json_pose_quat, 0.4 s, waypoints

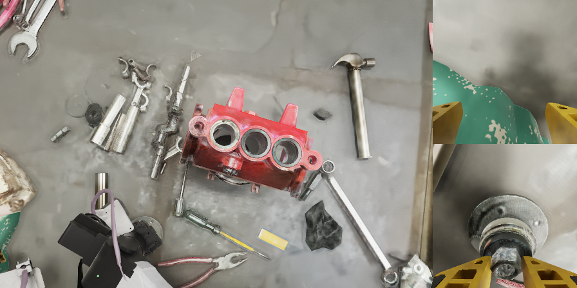R 214 127 59, -1 -1 -100, 60 -80 0, 23. L 155 370 124, -1 0 -100, -95 -30 1, 69. Camera 349 9 808, 9 -8 -99, -2 -100 7
{"right": {"position": [0.214, 0.127, 0.059], "rotation": [0.001, 0.948, 0.317, -0.005], "gripper": 0.023}, "left": {"position": [0.155, 0.370, 0.124], "rotation": [0.003, 0.806, -0.592, -0.002], "gripper": 0.069}}

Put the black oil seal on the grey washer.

{"right": {"position": [0.214, 0.124, 0.057], "rotation": [0.004, 0.948, 0.317, -0.009], "gripper": 0.008}, "left": {"rotation": [0.003, 0.805, -0.593, -0.001], "gripper": 0.070}}
